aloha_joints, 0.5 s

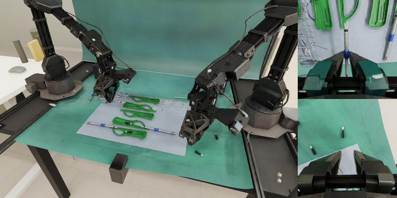R joints 42 3 30 0 57 -115, -218 -221 68, 0 1 -100, -92 38 0, 24. L joints -12 4 30 0 57 -10, -73 143 65, 0 1 -100, -100 5 0, 9. Camera -630 -188 493, 79 22 -57, 27 -96 -1
[-0.208, 0.071, 0.518, 0.000, 0.986, -0.170, 0.13, 0.730, 0.056, 0.531, -0.001, 0.987, -2.010, 0.38]

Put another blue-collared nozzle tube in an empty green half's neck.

[-0.180, 0.116, 0.523, 0.000, 0.917, -0.193, 0.00, 0.760, 0.068, 0.614, 0.007, 0.902, -1.980, 0.40]
